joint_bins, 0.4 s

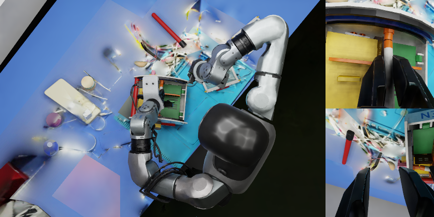R joints -104 -88 87 -45 -29 -30 73, 225 -162 162, 40 -14 -91, -16 96 -22, 31. L joints -72 30 -48 5 -82 66 8, 279 -61 88, 14 -64 -76, -83 -50 26, 10. Camera 130 154 1206, 10 -15 -98, -84 -55 0

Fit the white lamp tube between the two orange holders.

128 128 128 128 128 128 128 99 137 129 125 124 144 109 114 0
